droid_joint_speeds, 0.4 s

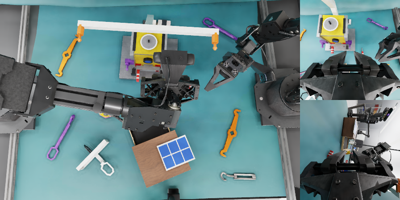R joints -50 5 60 77 77 114, 19 -189 113, -69 66 -30, -23 19 95, 25. L joints -10 37 -27 -140 -85 79, 44 -62 139, 64 -6 -77, -7 -100 1, 27. Camera -150 0 778, 20 -1 -98, -2 -100 0

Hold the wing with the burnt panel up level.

[-0.32, 0.07, 0.21, 0.42, 0.20, -0.23, 0.59, 0.00, 0.00, 0.00, 0.00, 0.00, 0.00, 0.58]
